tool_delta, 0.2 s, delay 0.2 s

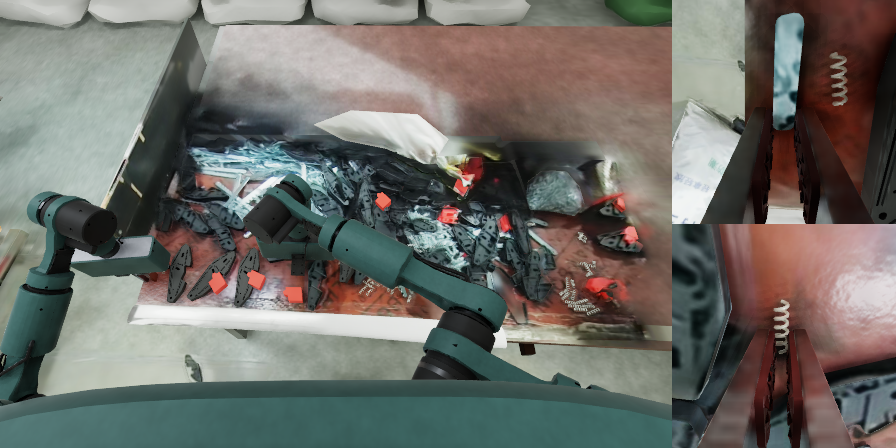R -80 670 285, -7 100 -1, -100 -7 1, 4. L -412 668 253, 0 100 1, 100 0 9, 9. Base. Head 0 60. Camera 684, 0 87 50, 100 0 0

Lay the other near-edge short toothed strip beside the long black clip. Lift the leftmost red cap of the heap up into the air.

R501503490500500500515 L498498491501499499515 B500500500
